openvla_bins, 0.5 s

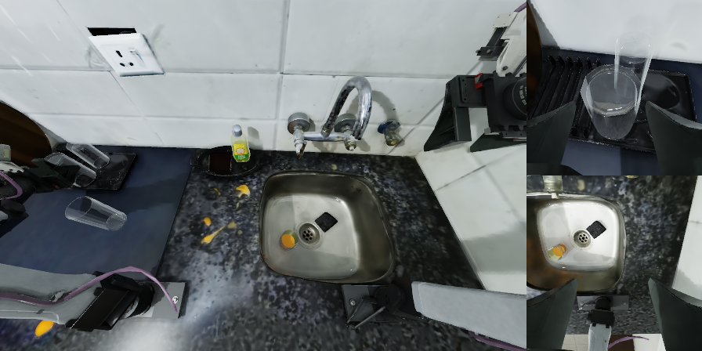R 361 -60 323, 1 9 100, 100 1 -1, 87. L -634 -22 530, -11 -73 67, 99 -9 7, 86. Camera 543, 0 -51 -86

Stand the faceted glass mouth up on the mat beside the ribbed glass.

128 128 128 128 128 128 255 127 120 135 128 127 129 254
